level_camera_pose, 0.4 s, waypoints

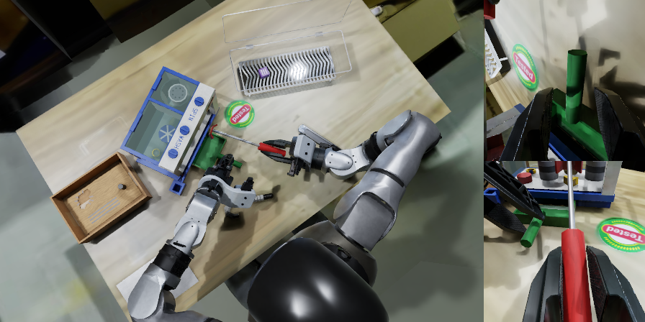R 57 782 155, -94 22 26, 27 1 96, 17. L -29 807 123, 28 71 65, -29 71 -64, 31. Camera 835, 0 99 16, 100 0 0
R514695289406522526527501596017 L493702281528571565471571436031

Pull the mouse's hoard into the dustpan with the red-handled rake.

R514695289406522526526501596000 L492695277529570565471571436032
